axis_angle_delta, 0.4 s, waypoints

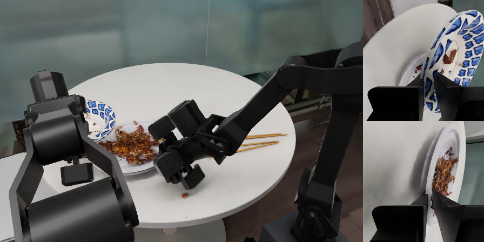R 333 -6 48, 68 33 -65, 59 28 76, 4. L 378 179 128, 64 -15 -75, 73 -17 66, 7. Camera -172 189 558, 72 -36 -59, -45 -90 0

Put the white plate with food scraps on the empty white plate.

right position: 0.1 0.1 -0.8; rotation: -0.46 0.89 0.01 3.6; gripper: 0.9
left rotation: -0.77 -0.62 0.12 0.1; gripper: 0.0
